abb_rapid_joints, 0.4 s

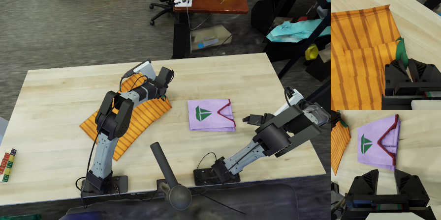R joints -67 107 76 -84 -43 -66, 213 -420 90, 50 55 -67, 1 -77 -64, 39. L joints -37 129 96 -23 -32 -56, 505 1 39, 69 15 -71, 41 -88 22, 11. Camera -112 -20 851, 48 -3 -87, -8 -100 -1
T_ROB_R: MoveAbsJ [-67.0,107.3,76.2,-84.2,-42.7,-66.4], vmax, fine, tool0;
T_ROB_R: g_MoveTo 38.9;
T_ROB_L: MoveAbsJ [-36.6,129.4,95.8,-23.4,-31.6,-56.4], vmax, fine, tool0;
T_ROB_L: g_MoveTo 11.5;

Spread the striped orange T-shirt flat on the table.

T_ROB_R: g_MoveTo 39.5;
T_ROB_L: MoveAbsJ [-36.5,131.0,96.8,-25.1,-34.6,-56.3], vmax, fine, tool0;
T_ROB_L: g_MoveTo 0.0;
